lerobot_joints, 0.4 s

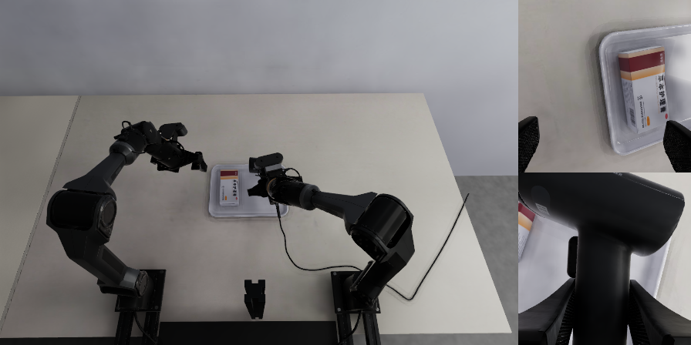R joints 48 101 -53 -36 27 62, 306 -63 86, 49 15 -86, 27 -96 -1, 36. L joints -7 101 -67 -26 56 14, 337 184 135, 11 -37 -92, -16 -92 35, 94. Camera -116 -29 956, 47 0 -88, 0 -100 0
{"right_j1.pos": 47.6, "right_j2.pos": 101.3, "right_j3.pos": -52.8, "right_j4.pos": -36.3, "right_j5.pos": 27.0, "right_j6.pos": 62.0, "right_grip.pos": 36, "left_j1.pos": -7.1, "left_j2.pos": 100.9, "left_j3.pos": -66.7, "left_j4.pos": -25.7, "left_j5.pos": 56.3, "left_j6.pos": 14.2, "left_grip.pos": 95}

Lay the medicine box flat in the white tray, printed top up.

{"right_j1.pos": 48.2, "right_j2.pos": 102.8, "right_j3.pos": -52.6, "right_j4.pos": -39.0, "right_j5.pos": 26.7, "right_j6.pos": 64.8, "right_grip.pos": 25, "left_j1.pos": -6.8, "left_j2.pos": 100.3, "left_j3.pos": -67.1, "left_j4.pos": -25.0, "left_j5.pos": 56.6, "left_j6.pos": 13.7, "left_grip.pos": 95}
